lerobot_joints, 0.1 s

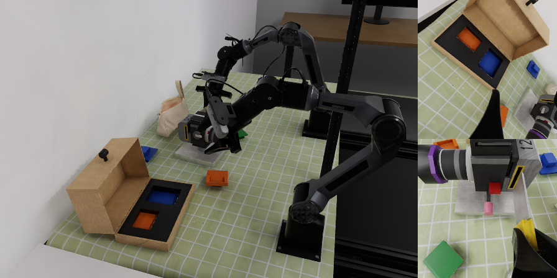R joints 0 115 -78 53 62 -112, 406 -144 111, 10 70 -70, 99 -13 1, 12. L joints 0 55 -52 0 49 -48, 262 301 259, 73 5 -68, 54 -65 54, 59. Camera 0 1059 745, 27 -81 -52, -95 -32 0
{"right_j1.pos": -0.1, "right_j2.pos": 115.4, "right_j3.pos": -78.2, "right_j4.pos": 53.4, "right_j5.pos": 61.7, "right_j6.pos": -111.7, "right_grip.pos": 12, "left_j1.pos": -0.3, "left_j2.pos": 54.9, "left_j3.pos": -51.7, "left_j4.pos": -0.4, "left_j5.pos": 48.5, "left_j6.pos": -47.6, "left_grip.pos": 60}

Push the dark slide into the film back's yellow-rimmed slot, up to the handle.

{"right_j1.pos": -0.5, "right_j2.pos": 118.0, "right_j3.pos": -80.0, "right_j4.pos": 53.4, "right_j5.pos": 62.4, "right_j6.pos": -112.4, "right_grip.pos": 0, "left_j1.pos": -0.3, "left_j2.pos": 54.9, "left_j3.pos": -51.7, "left_j4.pos": -0.2, "left_j5.pos": 48.5, "left_j6.pos": -47.6, "left_grip.pos": 60}
